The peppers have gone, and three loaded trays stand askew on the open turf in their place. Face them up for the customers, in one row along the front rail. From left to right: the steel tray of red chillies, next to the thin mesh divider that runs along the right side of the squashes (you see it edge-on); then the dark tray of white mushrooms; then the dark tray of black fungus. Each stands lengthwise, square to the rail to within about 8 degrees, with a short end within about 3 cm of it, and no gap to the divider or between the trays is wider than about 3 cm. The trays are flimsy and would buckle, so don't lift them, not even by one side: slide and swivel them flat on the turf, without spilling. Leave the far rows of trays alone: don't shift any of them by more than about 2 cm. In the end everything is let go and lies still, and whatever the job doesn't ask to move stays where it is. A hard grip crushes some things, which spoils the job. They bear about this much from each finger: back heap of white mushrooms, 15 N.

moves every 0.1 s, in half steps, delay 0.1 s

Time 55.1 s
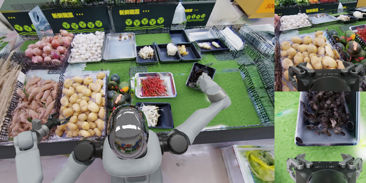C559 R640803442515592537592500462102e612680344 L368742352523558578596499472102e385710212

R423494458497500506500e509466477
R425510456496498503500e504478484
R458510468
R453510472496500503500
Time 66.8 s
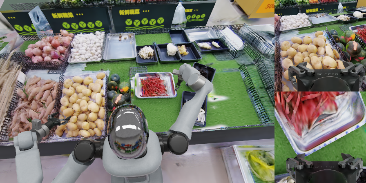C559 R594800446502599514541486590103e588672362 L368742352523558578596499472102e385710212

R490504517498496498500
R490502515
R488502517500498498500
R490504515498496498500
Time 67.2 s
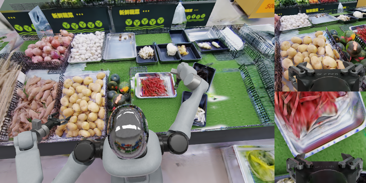C559 R593801449504599513538486591103e584675365 L368742352523558578596499472102e385710212

R488504513
R493500509
R496498503
R496498501
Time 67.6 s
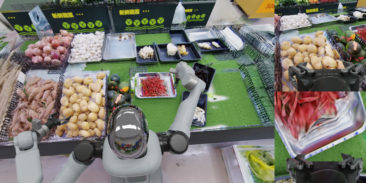C559 R592801450505599512537487592103e581677367 L368742352523558578596499472102e385710212

R496498501
R496498501
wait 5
R500530504
R501558506500500498500
R504574502
R503572504
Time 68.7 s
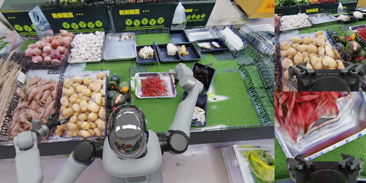C559 R591809451505599512537487592103e580683368 L368742352523558578596499472102e385710212

R505550505502496498500
R506532501502492496500
R509512495501482494500
R510506487499474494500
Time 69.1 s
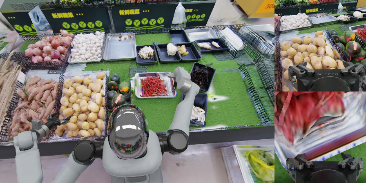C559 R591818452505599513532485594103e578690369 L368742352523558578596499472102e385710212

R510502487499476496500
R509502489500482496500
R510502499499482494500
R513502508499480494500
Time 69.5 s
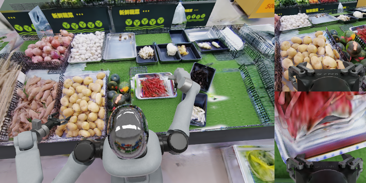C559 R592818451506599515516484598103e578689369 L368742352523558578596499472102e385710212

R516500520499478492500
R517500524499476490500
R514500530502470486500
R512500530502468486500
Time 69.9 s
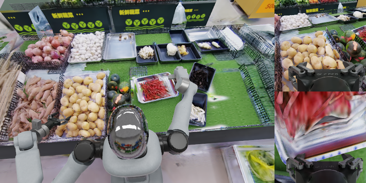C559 R594817455508598515501485599103e576691370 L368742352523558578596499472102e385710212

R506500531502466486500
R504498533502464486500
R499498528501464488500
R495500526501466490500
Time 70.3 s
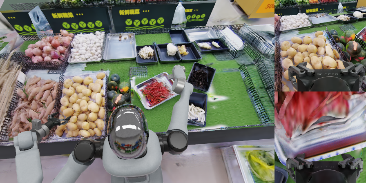C559 R595816462513597519475484595103e571694372 L368742352523558578596499472102e385710212

R491500521501466492500
R488502519499466492500
R483504510499468494500
R477504507499468494500
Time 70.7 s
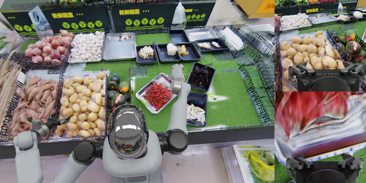C559 R592814468512596524448486584103e567696373 L368742352523558578596499472102e385710212

R472506499497468496500
R468506494497468496500
R465508490497470496500
R464510483497470496500
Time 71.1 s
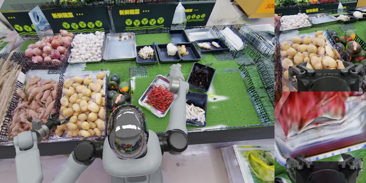C559 R587814469510596527430488570103e564693373 L368742352523558578596499472102e385710212

R462510479497472496500e500474500
R465510475495476495500e504476499
R472512480496488501500
R480510483498490502500
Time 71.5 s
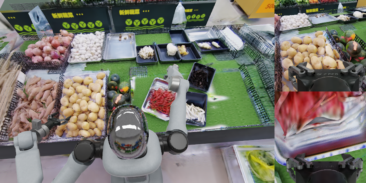C559 R581814467509596527418492557103e563688374 L368742352523558578596499472102e385710212

R480508483498488498500
R482508482498488498500
R486508484498492500500e508496497
R492510485496494500500e514498498
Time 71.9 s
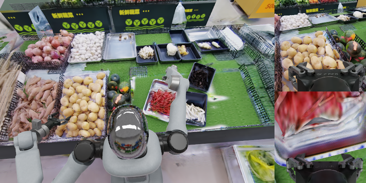C559 R577814466508596528414492551103e563686374 L368742352523558578596499472102e385710212

R488510484498494500500
R486510484498494500500
R486510482496494500500
R488510484496492500500
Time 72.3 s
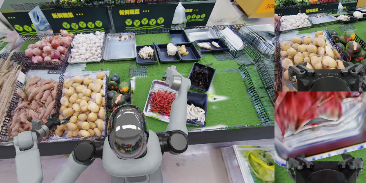C559 R575814465507596528412493548103e564684373 L368742352523558578596499472102e385710212

R492508487e510500497
R498510488e510502497
R499510490
R501508490
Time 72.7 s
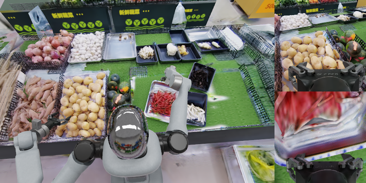C559 R574814464507596528411493545103e565684373 L368742352523558578596499472102e385710212

R501508490
R501508490
R501508492
R501508492
R497510479
R492512467498498500500
R491512459
R493510459498496500500
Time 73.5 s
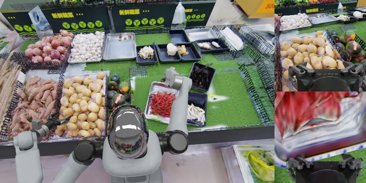C559 R573815461506596528411493545103e565682373 L368742352523558578596499472102e385710212

R495508463
R496506469498496498500e521486493
R497504477e523490493
R495504479
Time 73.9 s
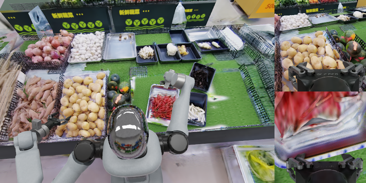C559 R571816455507596528409494542103e567678372 L368742352523558578596499472102e385710212

R496502481
R496500483500498500500
R498500488
R500502488
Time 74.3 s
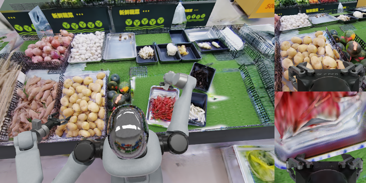C559 R570817451506596527409494542103e569676371 L368742352523558578596499472102e385710212

R501502490
R503500492
R502500496e512500498
R504500499e510502497
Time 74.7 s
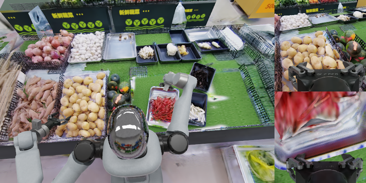C559 R569817450506596527409494541103e569675371 L368742352523558578596499472102e385710212

hold
hold
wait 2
R500496500500508502500
R498494500501516504500
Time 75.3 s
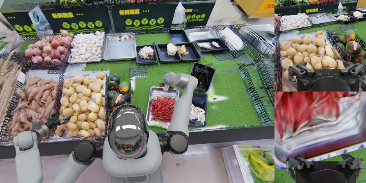C559 R570817449506596527410494542103e571675370 L368742352523558578596499472102e385710212

R494482497501518506500
R492470497501514506500
R491434491503510504500
R490406481502510502500
